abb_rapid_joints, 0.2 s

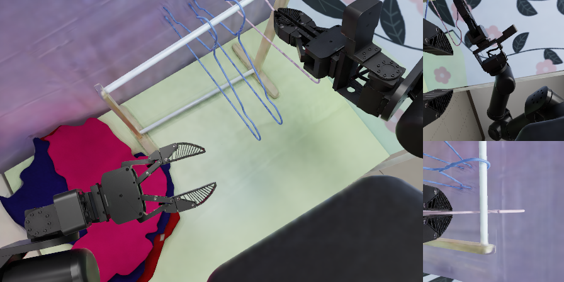R joints 37 -22 -26 -154 -41 41 -13, 407 -319 411, 95 -1 -31, -1 -100 0, 4. L joints 3 27 -11 -129 21 14 -82, 239 -13 453, -29 -95 -6, -94 30 -17, 49. Camera 155 33 968, 22 -16 -96, -59 -81 0
T_ROB_R: MoveAbsJ [37.2,-21.6,-25.5,-153.9,-40.9,40.9,-13.5], vmax, fine, tool0;
T_ROB_R: g_MoveTo 4.0;
T_ROB_L: MoveAbsJ [2.5,27.3,-11.3,-129.5,21.2,13.7,-81.8], vmax, fine, tool0;
T_ROB_L: g_MoveTo 49.3;

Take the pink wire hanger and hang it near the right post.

T_ROB_R: MoveAbsJ [43.6,-19.4,-21.0,-150.5,-33.2,29.3,-9.6], vmax, fine, tool0;
T_ROB_R: g_MoveTo 0.0;
T_ROB_L: g_MoveTo 49.6;
